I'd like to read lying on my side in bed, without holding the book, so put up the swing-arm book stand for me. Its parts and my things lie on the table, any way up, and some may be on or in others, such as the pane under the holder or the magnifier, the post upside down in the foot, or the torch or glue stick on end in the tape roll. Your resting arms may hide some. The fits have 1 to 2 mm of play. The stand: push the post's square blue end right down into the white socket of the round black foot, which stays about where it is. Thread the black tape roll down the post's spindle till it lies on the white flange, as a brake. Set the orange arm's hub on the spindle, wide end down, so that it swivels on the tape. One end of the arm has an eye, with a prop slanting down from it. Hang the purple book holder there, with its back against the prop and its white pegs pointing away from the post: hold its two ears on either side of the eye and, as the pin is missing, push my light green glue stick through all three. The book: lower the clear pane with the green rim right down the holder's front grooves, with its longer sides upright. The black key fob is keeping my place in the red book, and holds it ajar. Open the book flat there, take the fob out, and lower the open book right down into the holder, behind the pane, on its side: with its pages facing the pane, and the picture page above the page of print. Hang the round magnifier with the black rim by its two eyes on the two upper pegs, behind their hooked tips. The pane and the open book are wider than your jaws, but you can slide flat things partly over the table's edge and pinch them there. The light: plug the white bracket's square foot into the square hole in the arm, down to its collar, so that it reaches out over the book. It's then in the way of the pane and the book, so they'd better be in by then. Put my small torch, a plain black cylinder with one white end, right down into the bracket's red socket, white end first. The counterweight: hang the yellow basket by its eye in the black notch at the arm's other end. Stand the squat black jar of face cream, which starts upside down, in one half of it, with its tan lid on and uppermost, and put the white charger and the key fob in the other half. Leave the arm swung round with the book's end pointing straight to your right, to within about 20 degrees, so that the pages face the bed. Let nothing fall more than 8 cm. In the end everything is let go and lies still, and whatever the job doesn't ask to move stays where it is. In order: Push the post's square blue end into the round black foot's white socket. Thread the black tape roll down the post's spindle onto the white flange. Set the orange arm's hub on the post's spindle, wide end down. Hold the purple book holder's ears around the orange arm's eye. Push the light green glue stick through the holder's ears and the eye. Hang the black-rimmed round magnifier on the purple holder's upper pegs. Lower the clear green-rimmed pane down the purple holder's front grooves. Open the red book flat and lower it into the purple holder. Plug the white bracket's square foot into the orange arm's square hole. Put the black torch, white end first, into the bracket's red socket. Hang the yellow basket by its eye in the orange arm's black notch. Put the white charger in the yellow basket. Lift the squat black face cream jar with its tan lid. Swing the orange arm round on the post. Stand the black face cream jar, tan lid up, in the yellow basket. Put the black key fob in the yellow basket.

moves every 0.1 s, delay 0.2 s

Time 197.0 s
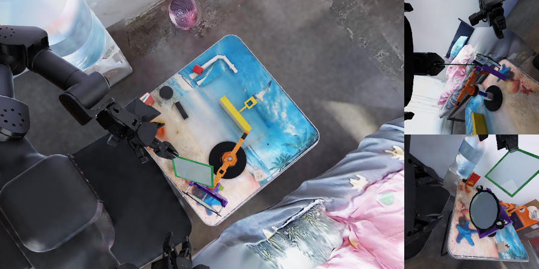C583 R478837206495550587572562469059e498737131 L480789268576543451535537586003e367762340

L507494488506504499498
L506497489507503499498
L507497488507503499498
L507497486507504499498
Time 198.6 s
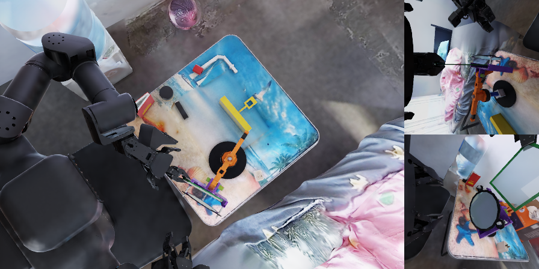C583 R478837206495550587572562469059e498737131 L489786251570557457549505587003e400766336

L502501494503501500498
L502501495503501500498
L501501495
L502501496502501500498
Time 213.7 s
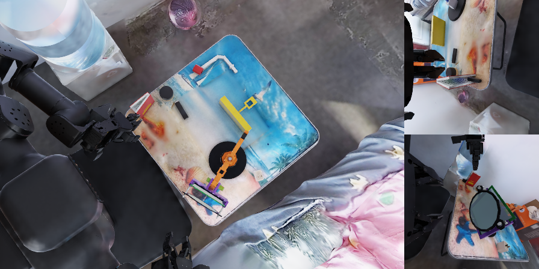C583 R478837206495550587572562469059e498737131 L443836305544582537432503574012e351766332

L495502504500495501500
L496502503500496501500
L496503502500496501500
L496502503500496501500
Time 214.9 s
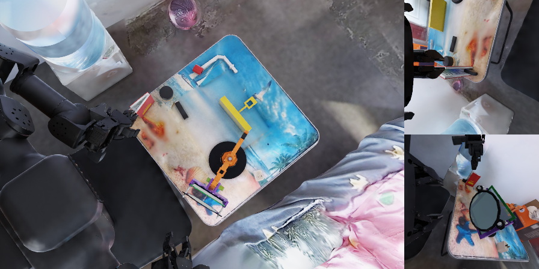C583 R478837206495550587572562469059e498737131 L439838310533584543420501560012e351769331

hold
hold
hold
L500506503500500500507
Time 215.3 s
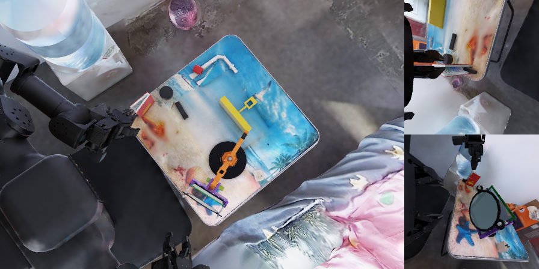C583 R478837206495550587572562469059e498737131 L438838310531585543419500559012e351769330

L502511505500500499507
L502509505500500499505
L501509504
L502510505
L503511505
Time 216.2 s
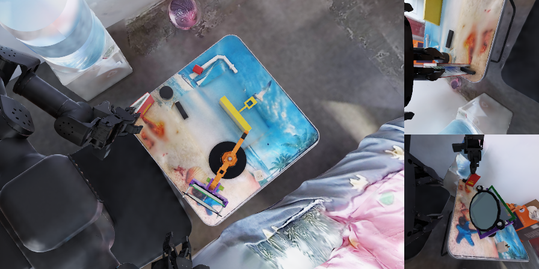C583 R478837206495550587572562469059e498737131 L440846314532584543419501559019e352770330

L501501502
L501499501500501500481
L501499501500501500481
L501499501500500500490
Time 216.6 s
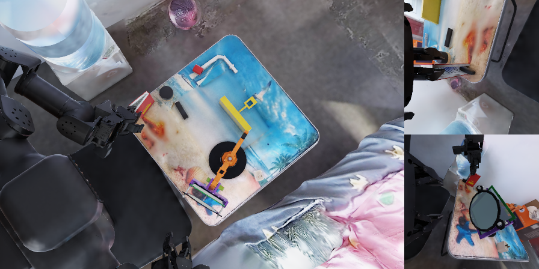C583 R478837206495550587572562469059e498737131 L440848314532585543419501559011e352771330

L501499501500500500493
L501499501500500500493
L501499501500500500493
L501493501
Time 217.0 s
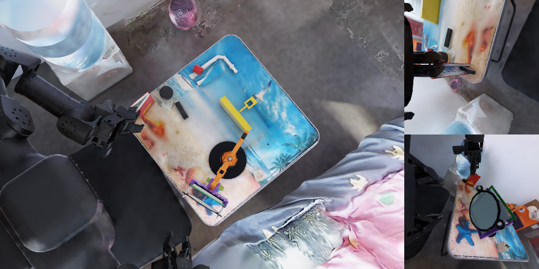C583 R478837206495550587572562469059e498737131 L440848315532585543419500559008e352771330

L501487500
L502489501
L502489501
L501486501
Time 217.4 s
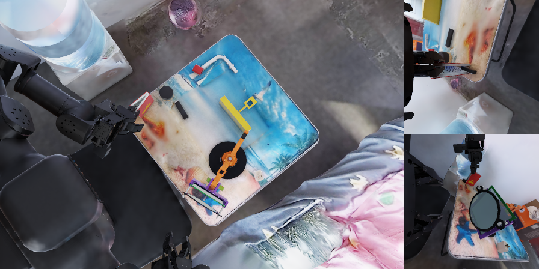C583 R478837206495550587572562469059e498737131 L440845314531585543419500559008e352770330

L502483500
L502488500
L501488501
L501485501
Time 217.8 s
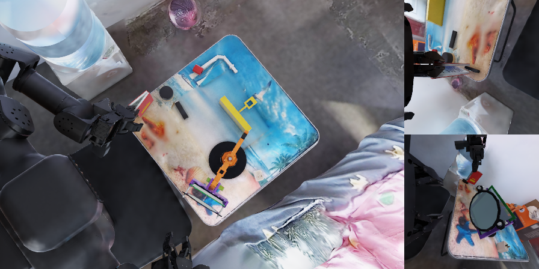C583 R478837206495550587572562469059e498737131 L440840314531585542419500559008e352768332

L502482501
L502483501
L502490501
L502496500
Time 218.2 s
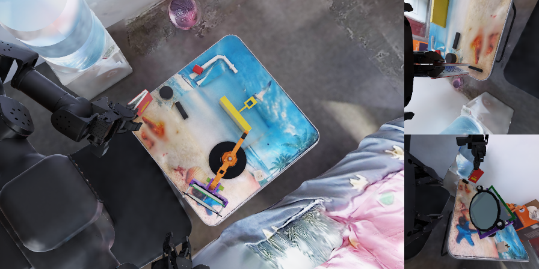C583 R478837206495550587572562469059e498737131 L440835315531585543419500559008e351766333

L501498500
hold
hold
hold
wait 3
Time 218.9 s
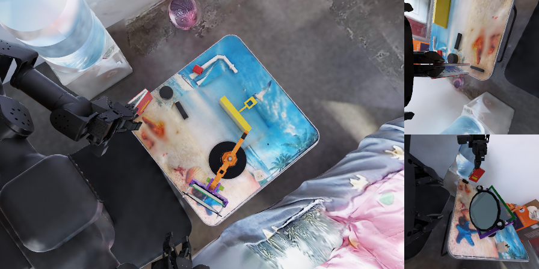C583 R478837206495550587572562469059e498737131 L441834315531585543419500559008e351765333

hold
L500499500499500498493
L500498499498500497493
L499498499497500497493
L499498498496500497493
L499498498496500497493
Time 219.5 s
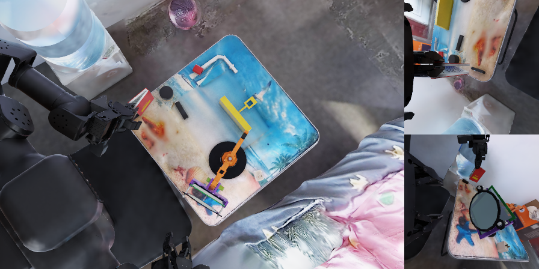C583 R478837206495550587572562469059e498737131 L441833314535585541419505559008e350764334

L499498498495500498493
L499498498495500498493
L500497498496500498493
L500497496494499498493
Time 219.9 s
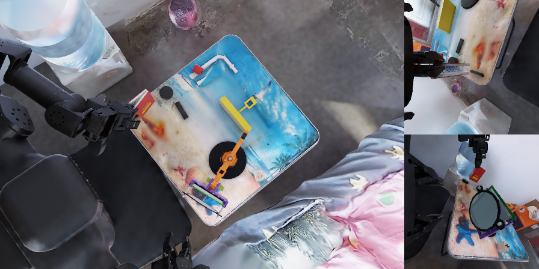C583 R478837206495550587572562469059e498737131 L441832314538586535420512559008e348761335

L501495496492498498493
L501494496491497499493
L502493495490497499493
L503492496490498498493
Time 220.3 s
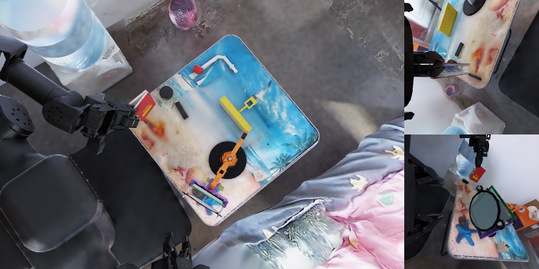C583 R478837206495550587572562469059e498737131 L441830312538588526419519555008e347758336

L503492497491498498493
L503492496490497497493
L504490495489496496493
L504489495488496496493
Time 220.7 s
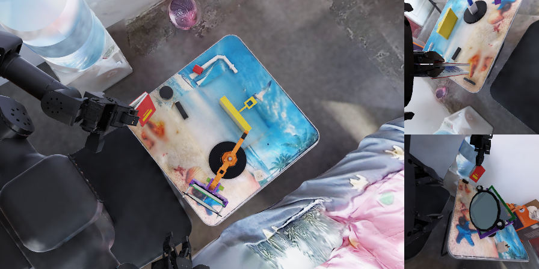C583 R478837206495550587572562469059e498737131 L442827309540590514418529548008e345753337

L504489493486496495493
L505488494487495494493
L504488494487495494493
L502491494490496496493
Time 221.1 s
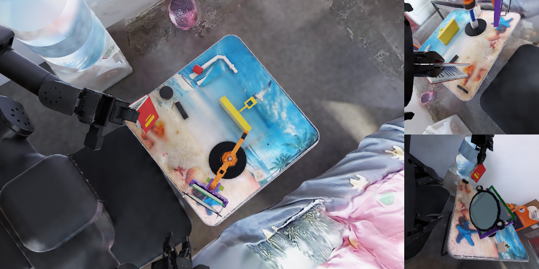C583 R478837206495550587572562469059e498737131 L444823307547589500417544536008e343747339

L503491496491496497493
L505490493488496496493
L504491495490496496493
L504491496491495496493
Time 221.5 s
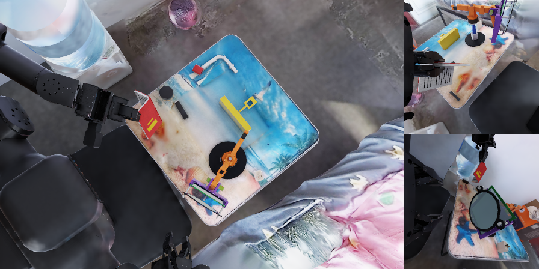C583 R478837206495550587572562469059e498737131 L446818304553584487419554521008e341741339

L505489494489495496493
L504490494490495496493
L505490494490495496493
L505490493489495497493
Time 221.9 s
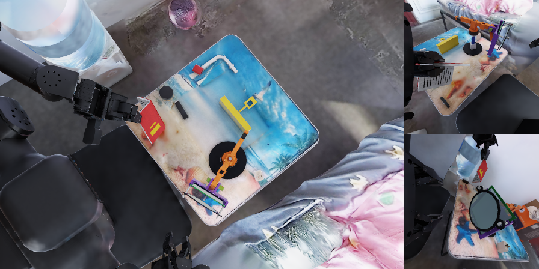C583 R478837206495550587572562469059e498737131 L448814301558579480421561509008e340738340

L505490493490495497493
L507490494491494496493
L507489493490494496493
L506489493490495497493
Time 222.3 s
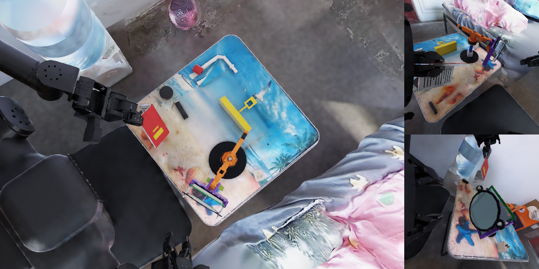C583 R478837206495550587572562469059e498737131 L451809298565571472425565491008e340735340

L503494496494497498493
L505493496495496498493
L506491494492495498493
L507489492490495497493
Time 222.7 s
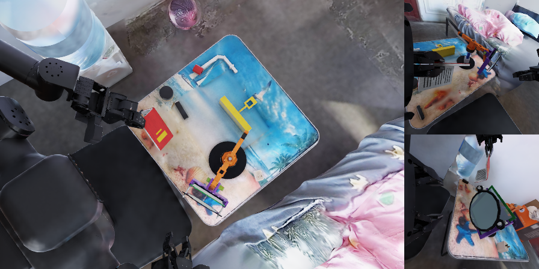C583 R478837206495550587572562469059e498737131 L453806296569566469427566479008e340735340

L506492495493496498493
L506493495494496498493
L508490493492495498493
L508489491491494498493
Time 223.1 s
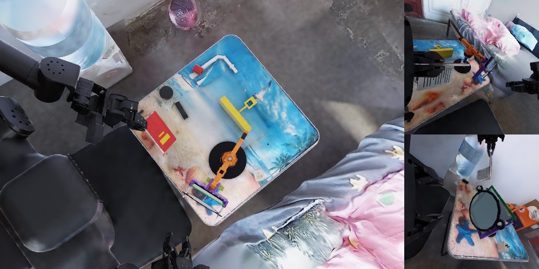C583 R478837206495550587572562469059e498737131 L455803294572561467431565469008e340735340

L507491493493495498493
L507492493493496499493
L508491493492495500493
L509489492491494499493
